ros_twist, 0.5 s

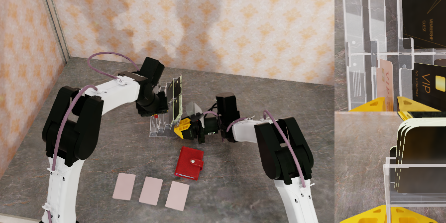R 437 72 44, -14 97 -20, 99 15 1, 2. L 481 140 77, 42 -21 -88, 15 -94 30, 10. Camera -193 -1 868, 64 11 -76, 17 -99 0

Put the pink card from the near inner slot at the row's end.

right_twist: {linear: {x: 0.000, y: 0.000, z: 0.000}, angular: {x: 0.00, y: 0.00, z: 0.00}}
right_gripper: {position: 0.000}
left_twist: {linear: {x: -0.001, y: 0.000, z: -0.001}, angular: {x: 0.00, y: 0.01, z: 0.00}}
left_gripper: {position: 0.010}
